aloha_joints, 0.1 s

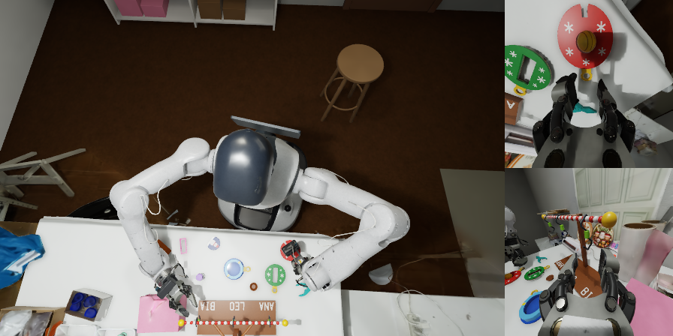R joints -144 59 109 -89 11 -25 -65, 545 -98 205, 49 85 20, 87 -48 -6, 41. L joints -71 -47 85 -123 72 -44 19, 276 283 44, -14 -14 -98, -75 66 1, 34. Camera 328 77 1340, -31 -8 -95, -25 97 0
[-1.241, -0.825, 1.480, -2.142, 1.257, -0.773, 0.327, 0.29, -2.515, 1.034, 1.895, -1.557, 0.186, -0.442, -1.141, 0.34]

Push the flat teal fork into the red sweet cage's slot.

[-1.241, -0.894, 1.501, -2.141, 1.232, -0.718, 0.350, 0.29, -2.515, 1.034, 1.895, -1.557, 0.186, -0.442, -1.141, 0.34]
